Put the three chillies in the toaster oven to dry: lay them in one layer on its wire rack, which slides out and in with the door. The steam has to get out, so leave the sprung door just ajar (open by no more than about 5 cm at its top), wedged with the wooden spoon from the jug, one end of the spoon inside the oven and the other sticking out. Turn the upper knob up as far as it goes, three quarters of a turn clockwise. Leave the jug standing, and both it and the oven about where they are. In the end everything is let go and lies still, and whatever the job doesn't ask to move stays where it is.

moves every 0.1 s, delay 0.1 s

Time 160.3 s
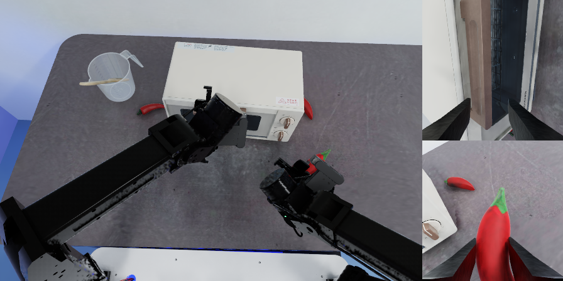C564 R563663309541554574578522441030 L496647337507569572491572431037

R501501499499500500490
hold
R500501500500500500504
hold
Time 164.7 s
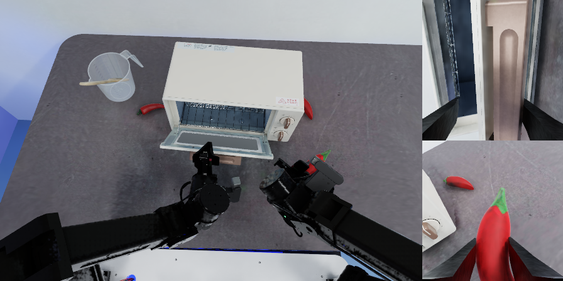C564 R563664309541554574578521441030 L496661321512525596496597476059

L497534488485498500500
L497532488487498500500
L497531491488499500500
L498530493489499500500
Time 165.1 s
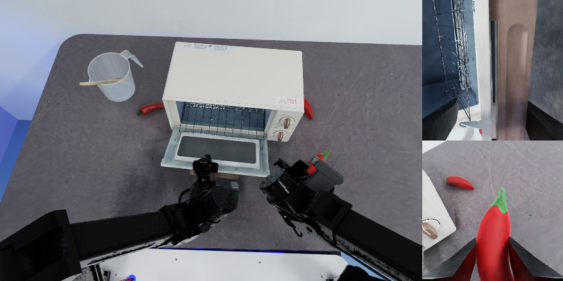C564 R563664309541554574578521441029 L495675317510544589493590456059

L500525497491499500500
L500520501493499499500
L499509497497498498500
L499501491
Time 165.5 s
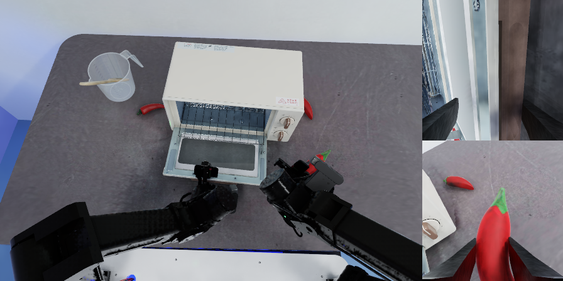C564 R563664309541554574578521441029 L494686314509557582492582443059

L497496484
L496494479
L495497486
L494500494
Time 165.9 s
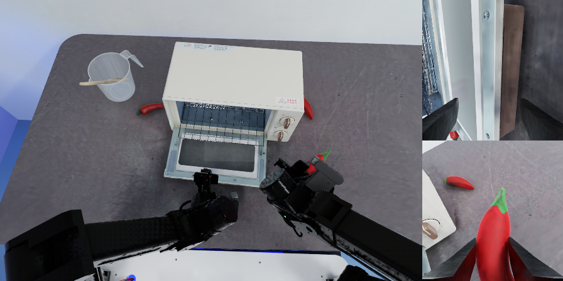C564 R563664309541554574578521441029 L495685309510557582494582444059

L494500500
L495500500
L496500500
L496500500
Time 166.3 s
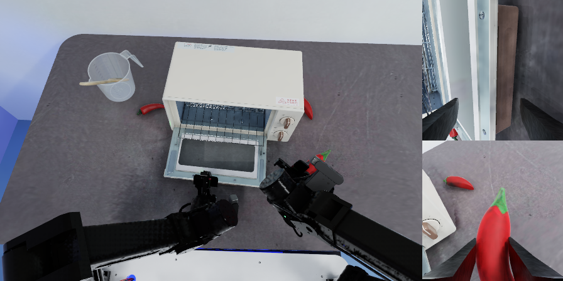C564 R563664309541554574578521441029 L494685308509557582494582443059

L497500500
hold
hold
hold
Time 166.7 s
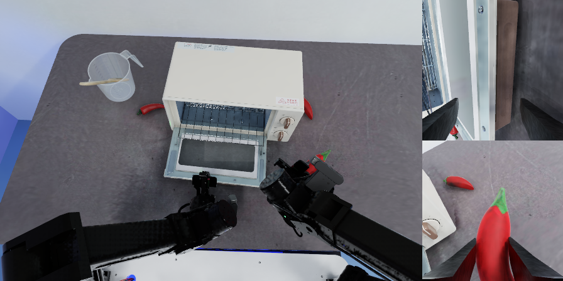C564 R563664309541554574578521441029 L494685308509557582494582444059

hold
L494482495498500498500
L488463490496501496500
L472464495490495484500
L458477502484489474500
R481501502499498500500 L453490519484484469500
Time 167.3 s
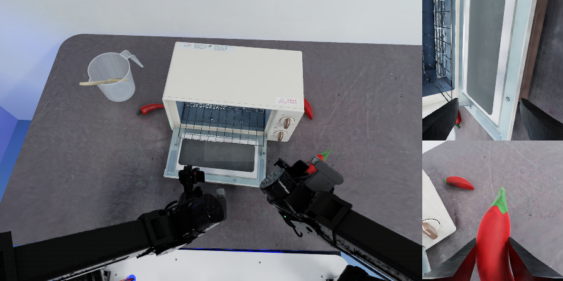C564 R563664309541554574578521441029 L486673307513560579508578438059

R461501504498497499500 L457497532487483468500
R444501507499498500500 L463499545492484470500
R440501508501499502500 L469496552496486471500
R440502513501501503500 L473498556500489472500
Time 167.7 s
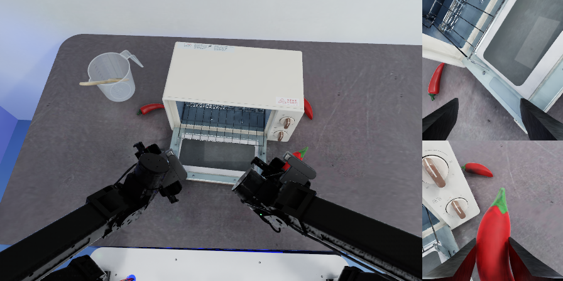C564 R550665311538556574581519444029 L469671318516567573547560435059

R441503518501502504500 L473499558502491473500
R447502530 L473501559504493472505
R453501539500501499500 L473503560505495472505
R460501548499501497500 L473507556504497471500
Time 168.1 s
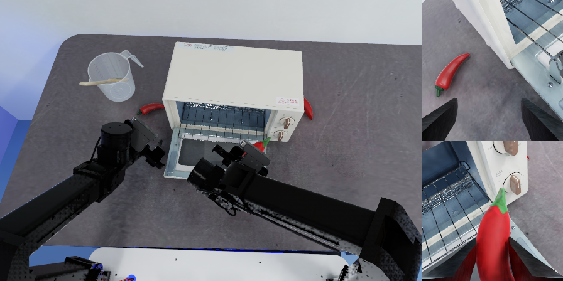C564 R524666322536556574579524443029 L455676342526561575576534445062

R466502550499500495500 L473509553504498471500
R475505546499500495500 L477510543503500474500
R481509540500500495500 L481509535502501478500
R490513528500501496500 L493502519502502487500
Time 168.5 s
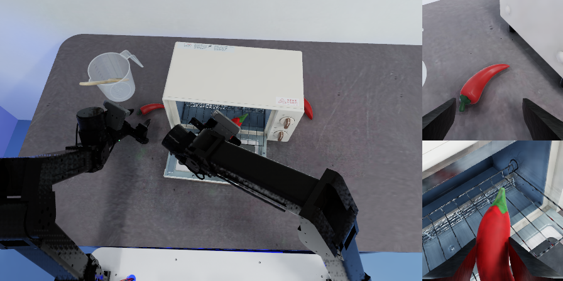C564 R511667341538555574579522442029 L444682361540550577587506451064

R497515519501502498500 L500497507502502494500
R500510510501501499514 L505495502502503498500
R500506505500500499513 L504497502
R500505501499500499509 L503498502
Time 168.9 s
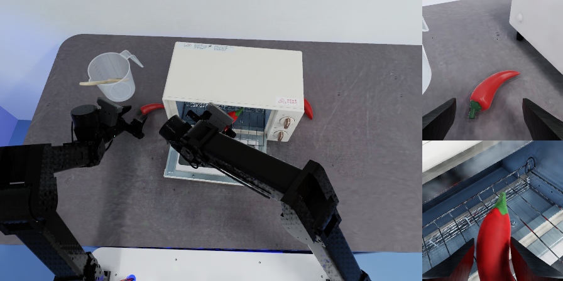C564 R510670347541554574578521441033 L442683364544546577587499451064

R499504500 L503498501
R499504500 L502498501
R499504500 L502499501
R500503499
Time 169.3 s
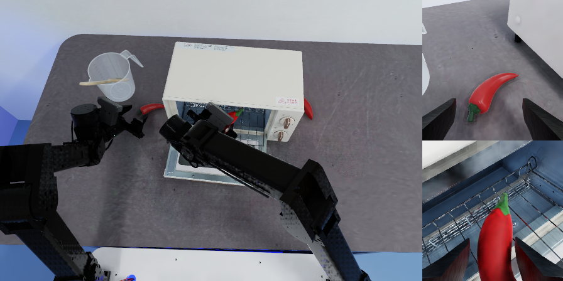C564 R510671347541554574578521441041 L442682364545546577586499450064

R500502500
R500501500
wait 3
R499487487497495499500 L503510507498496501500
R499474474495490497500 L507520514496492502500
R519474466494482501500 L508522520495491502500
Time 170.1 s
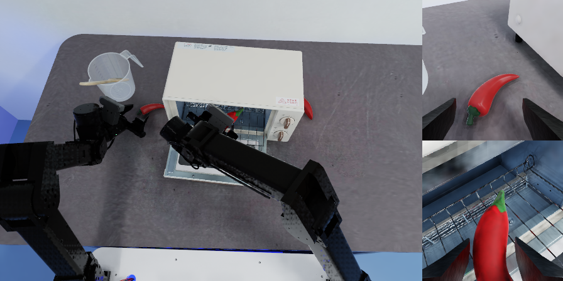C564 R510669345539555573580518443041 L444684366544547577587500451064

R540484465493476507500 L506517523495493502500
R552496476493475508505 L503513519497495502500
R552500484495474507505 L502514512498497501500
R552506486496474502505 L500510505498498500460
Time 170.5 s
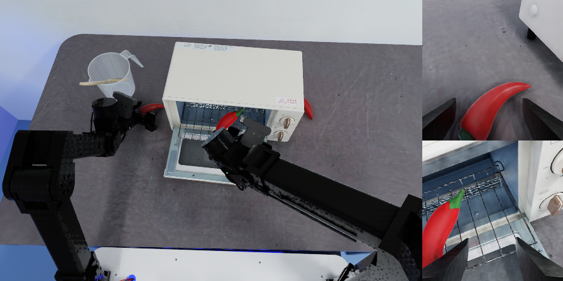C564 R527665331516565574592519464044 L448691373538551577590501456064

R553506486496474500500 L498503503499499500460
R554506490498474499500 L498499502500499500463
R556506494499475499500 L498501500499499500482
R553508507500475499500 L498502500499499500488
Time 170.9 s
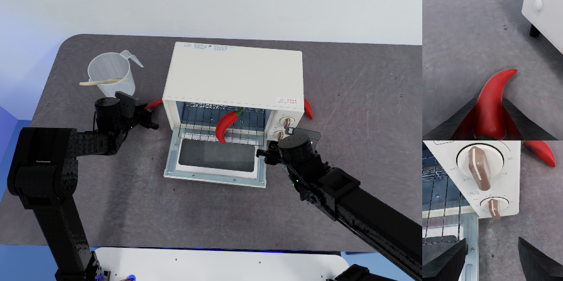C564 R551669325494571570598518490047 L448692374537551577590500456026

R551508517501474499500 L498502500499499500489
R541508534503473499506 L498501500500499500489
R531506547504473500506 L498501500
R519501560507474500505
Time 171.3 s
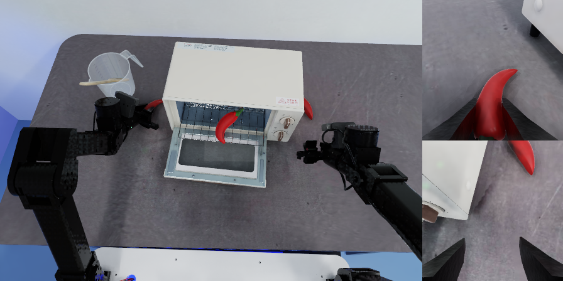C564 R571676333475575562597520515051 L448692374537552577590500456025

R512500563508476499500
R504501561508478499500
R501501558508480500500
R498501550507484500500
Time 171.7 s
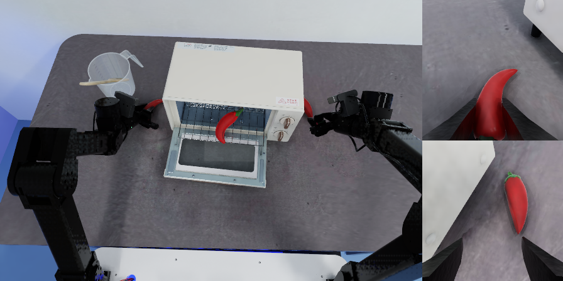C564 R577678358459571558589518542054 L448692374537551577590500457025

R497500541505487500500
R497497522503492501500
R497496507502496501500
R497496501502498501500
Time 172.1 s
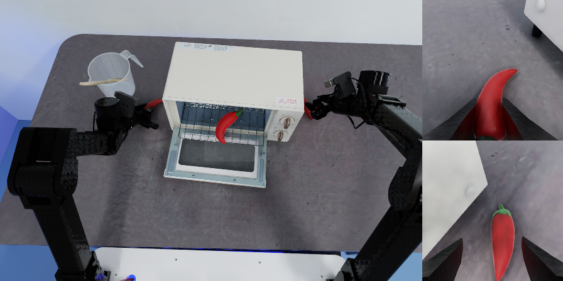C564 R577680371452569554583516553054 L447692374537551578590501457025

R498496502
R498496502
R498495502
R499496502
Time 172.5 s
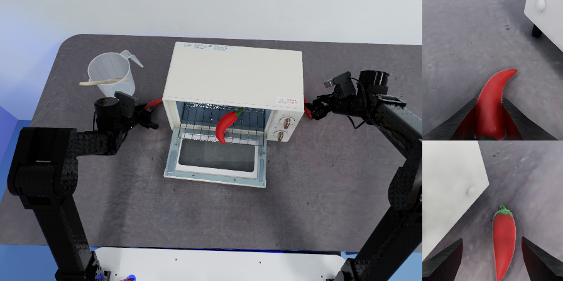C564 R577680371452569554583516554054 L447692374537551578590501457025

R499497501
R500498501
hold
hold
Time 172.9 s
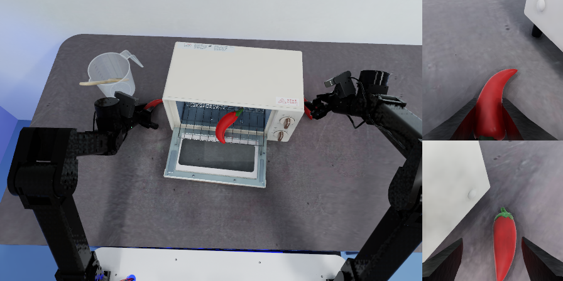C564 R577679371451568555582516555054 L447692374537551578590501457025

hold
R499511505500502500500 L500490484
R498523511500504501500 L499478469
R496531512499505500500 L499470456501501501490
R495533510498504500500 L499468450503502501490
R496525508 L505472444503504501490
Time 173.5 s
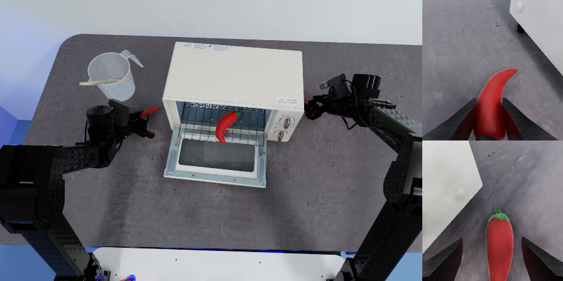C564 R576686375452567557584515552054 L446685361536552577590500457025

R497521506 L509473443503504500490
R499513504500501499466 L523470451503503498490
R500508502499501499466 L535467459503503496490
R501505501499501499478 L547467477503501495490
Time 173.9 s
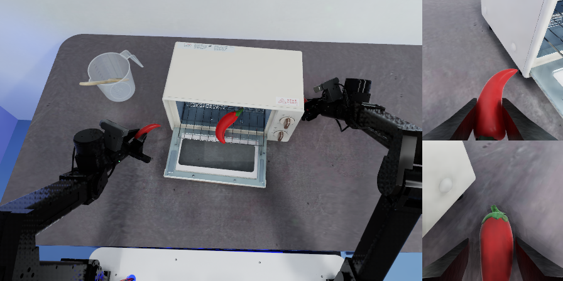C564 R575692377453567557584515552037 L451675340539550577589501454025

R502506501499500500490 L552469491502498495490
R501505501499500500490 L556477506502496496490
R501505500499501500490 L557480517503495497490
R501505499 L555490526504495500490
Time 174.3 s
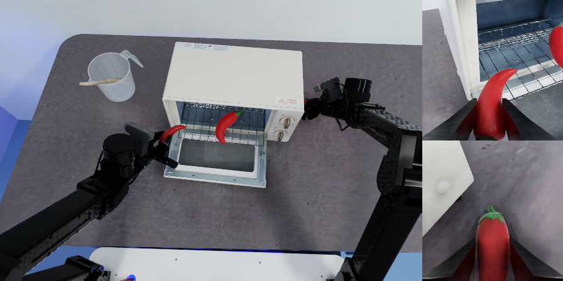C564 R575692377453567558584515552031 L469667335542547577588498453025

R501505499 L553497531505495501490
R501506499 L542503531505496502490
R501505499 L534507529505497502490
R501505498 L521507523504497501490
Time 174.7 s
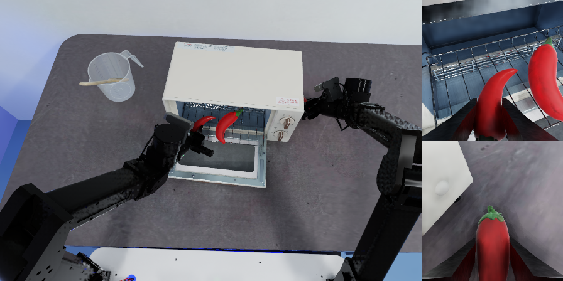C564 R575692378453566558584515552031 L491670345537548580590502457025

R501505498 L513506517504498500490
R500504498 L508503508502500499514
R500504498 L504502502500501500513
R500504498 L502502499499501500508
